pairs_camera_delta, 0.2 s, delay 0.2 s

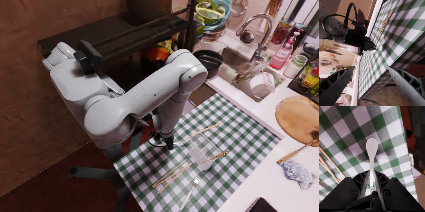R 61 216 996, 16 58 80, -20 -78 60, 11. L -51 82 1021, 82 57 -7, -40 66 64, 82. Camera 966, 0 -61 -79

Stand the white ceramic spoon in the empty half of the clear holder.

R: position x=+2 y=-2 z=-1 rotation rx=+0.1 ry=+0.1 rz=+0.0 grip=-11 | L: position x=+1 y=+0 z=-3 rotation rx=+0.2 ry=+0.2 rz=+0.0 grip=-3
